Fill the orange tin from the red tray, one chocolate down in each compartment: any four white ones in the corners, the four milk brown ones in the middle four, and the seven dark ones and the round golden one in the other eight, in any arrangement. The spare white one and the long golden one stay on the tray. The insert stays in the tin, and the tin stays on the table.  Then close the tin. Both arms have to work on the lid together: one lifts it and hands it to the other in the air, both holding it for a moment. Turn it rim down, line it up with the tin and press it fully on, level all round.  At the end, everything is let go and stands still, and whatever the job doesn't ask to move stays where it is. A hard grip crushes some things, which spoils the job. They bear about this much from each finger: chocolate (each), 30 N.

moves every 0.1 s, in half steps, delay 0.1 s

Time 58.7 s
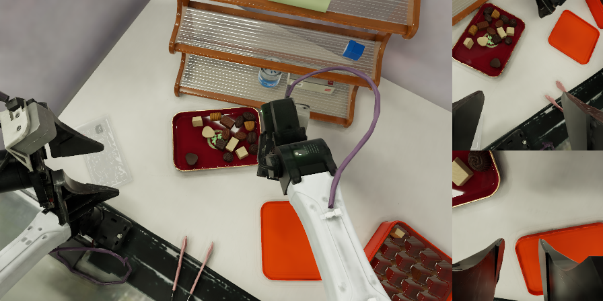C574 R530668288510595530599494484037 L458613278584544532545476414087

R402508554514482508500
R404508553514482508500
R429504541511486507500
R437508535511490507500
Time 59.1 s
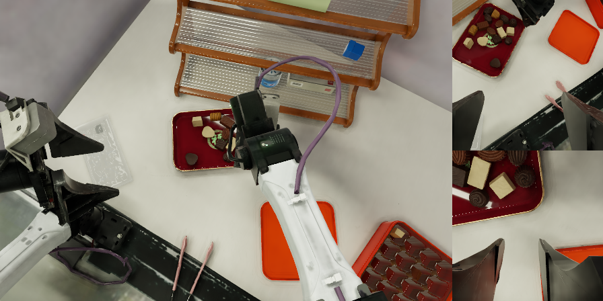C574 R518670295506594534600497492037 L458613278584544532545476414087

R444512531509492507500
R444512536510492505500
R449512531509492507500
R453512523509494507500
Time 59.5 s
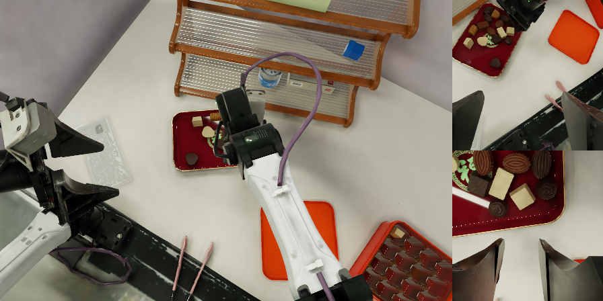C574 R512673298504594535600498495037 L458613278584544532545476414087

R461508521508494505500
R465506523510496505500
R465506523509496504500
R465506519508496505500
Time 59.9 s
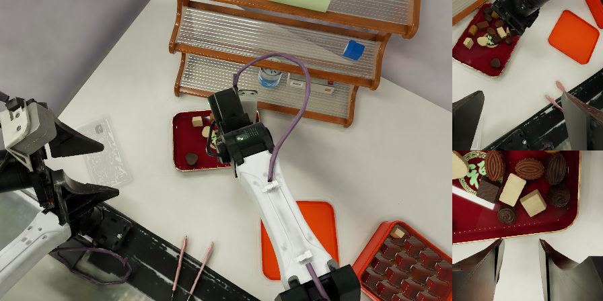C574 R509676300503594535600498496037 L458613278584544532545476414087

R465506519508496505500
R467506520508496505500
R471502518508496505500
R473498517508496505500
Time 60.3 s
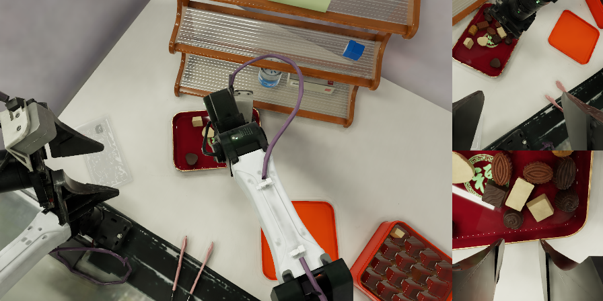C574 R507678300503594535600498496037 L458613278584544532545476414087

R476494514509496504500
R478492513509496504500
R478492513509496504500
R478494511507496503500
